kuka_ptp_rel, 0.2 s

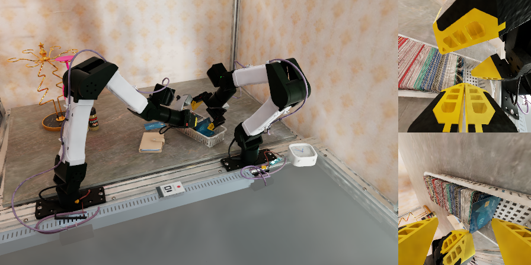R joints 12 54 30 -34 -15 77, 220 -209 84, 45 37 -81, -73 -38 -57, 90. L joints -59 111 58 22 15 -20, 200 -166 77, 16 -85 -50, -82 -40 42, 0. Camera -795 183 694, 79 -29 -53, -35 -94 0

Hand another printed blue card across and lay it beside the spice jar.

R: PTP_REL {A1 0.07, A2 -1.30, A3 -0.02, A4 0.01, A5 -0.05, A6 0.11}
R: GRIP(90.1)
L: GRIP(0.0)
